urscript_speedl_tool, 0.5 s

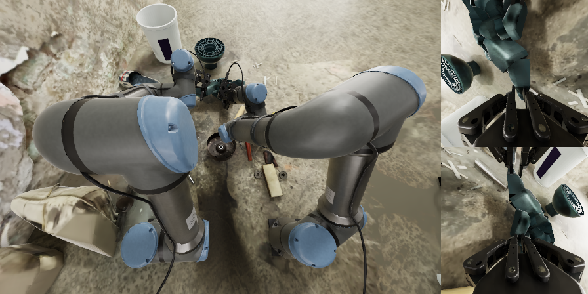R 10 696 596, -43 72 55, 30 -46 84, 9. L -148 661 629, -4 89 44, -29 42 -86, 18. Camera 769, 0 92 40, 100 0 0

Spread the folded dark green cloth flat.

speedl(in_tool([-0.003, -0.009, 0.001, -0.01, -0.01, 0.01]), a=5) # right
rq_move(254) # right
speedl(in_tool([0.002, 0.005, 0.001, 0.01, -0.01, 0.01]), a=5) # left
rq_move(255) # left
